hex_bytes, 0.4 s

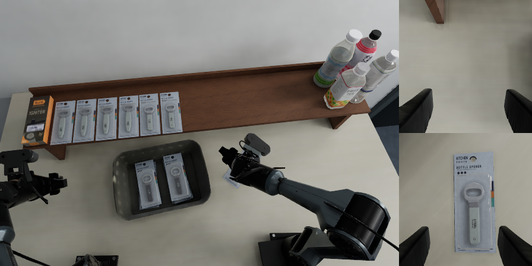R 154 793 292, 15 90 40, 77 15 -62, 66. L -409 699 200, -5 90 43, 99 0 13, 66. Camera 902, 2 89 45, 100 -2 0

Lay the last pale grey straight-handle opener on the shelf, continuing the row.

8008087FC8047F77FE53F800800800800800800548
